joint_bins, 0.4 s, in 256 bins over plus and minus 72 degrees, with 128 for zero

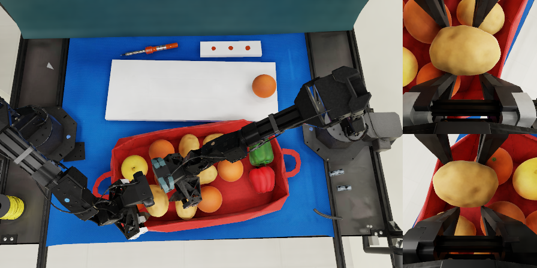R joints 16 25 8 39 19 -39, -197 63 81, -37 57 -73, 90 42 -13, 34. L joints -44 9 25 31 43 -91, -237 125 81, 6 -45 -89, -90 -41 15, 35. Camera -300 -30 977, 30 -1 -95, -2 -100 0

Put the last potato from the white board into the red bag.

128 124 134 133 126 122 137 125 126 130 129 129 124 138
